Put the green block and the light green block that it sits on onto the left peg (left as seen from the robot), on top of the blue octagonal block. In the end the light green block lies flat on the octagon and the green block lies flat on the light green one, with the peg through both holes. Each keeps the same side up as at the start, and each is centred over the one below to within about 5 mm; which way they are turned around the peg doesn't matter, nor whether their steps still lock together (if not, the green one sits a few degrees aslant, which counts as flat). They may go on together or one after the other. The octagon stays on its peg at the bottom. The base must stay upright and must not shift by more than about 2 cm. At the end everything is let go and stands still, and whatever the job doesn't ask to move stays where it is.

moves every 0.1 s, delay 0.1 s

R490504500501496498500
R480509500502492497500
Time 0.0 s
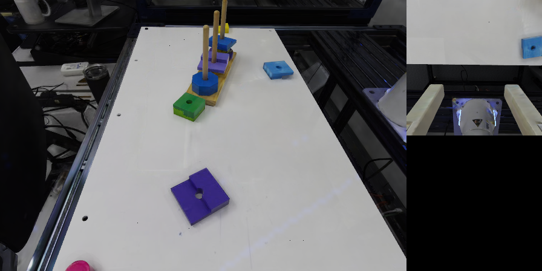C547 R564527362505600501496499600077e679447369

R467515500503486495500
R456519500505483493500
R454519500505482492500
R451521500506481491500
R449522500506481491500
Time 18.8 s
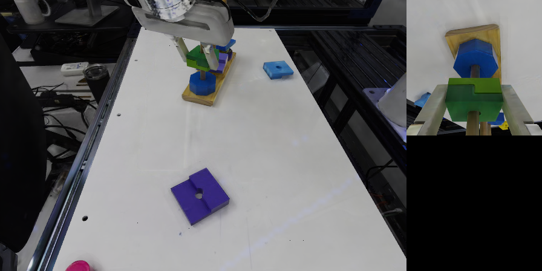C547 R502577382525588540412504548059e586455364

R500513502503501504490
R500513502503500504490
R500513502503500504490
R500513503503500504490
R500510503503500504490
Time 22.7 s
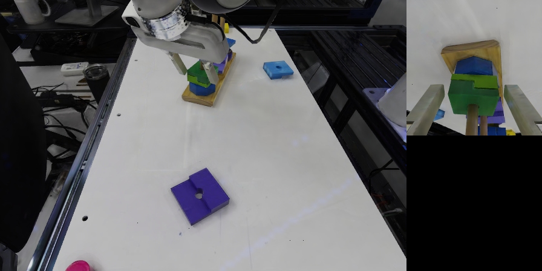C547 R500583379527588539413504549075e582459364

R489448476
R488441473
R492455479
R497471486
R502488493
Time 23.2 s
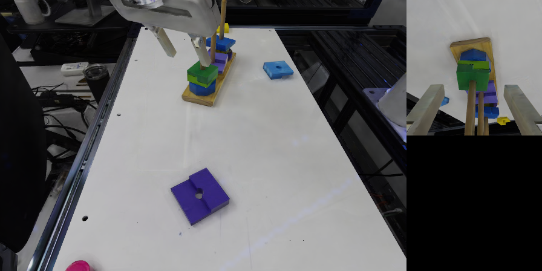C547 R494567372526588539413504549075e584457362

R504497497
R505498498
R505498498
R505498498
R504498498
R504498498
R504498498
R504498499
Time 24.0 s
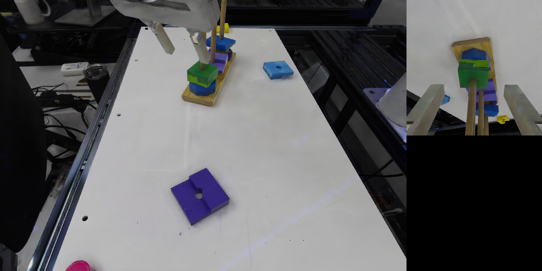C547 R494565371526588539413504550075e584457362

R504498499
R504498499
R504498500
R503498500
R503498500
R503498501
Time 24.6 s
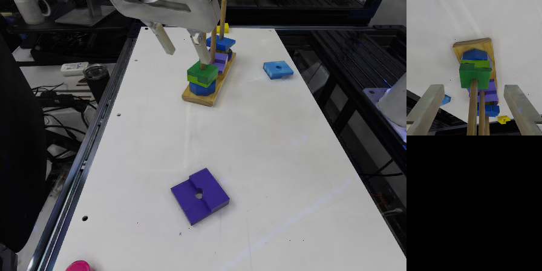C547 R495565371527588539413504550075e585457361

R503498501
R503498501
R503498501
R503498500
R502498500
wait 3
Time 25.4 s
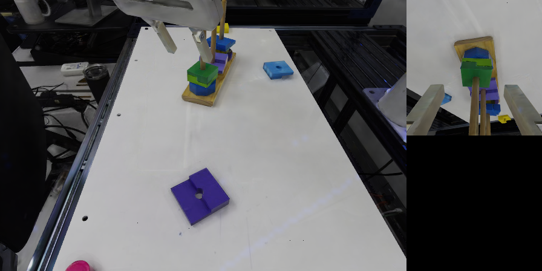C547 R495565371527588539413504550075e585456361

hold
R499502500
R499501500
R498501500
R498501500
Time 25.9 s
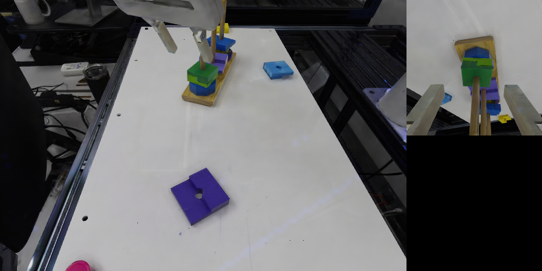C547 R496565371527588539413504550075e586456362

R498501500
R498501500
R498501500
R498501500
R498501500
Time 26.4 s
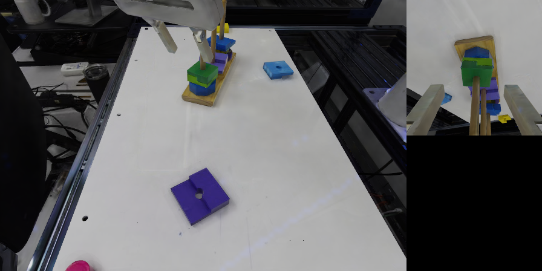C547 R496565371527588539413504550075e586456362

R498501500
R498501500
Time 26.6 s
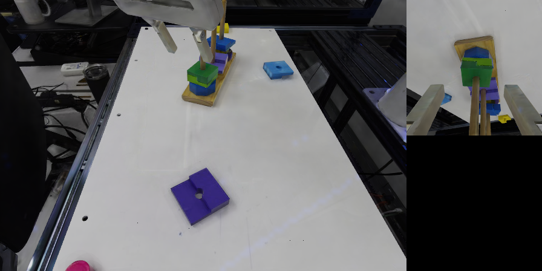C547 R496565371527588539413504550075e586456362

done
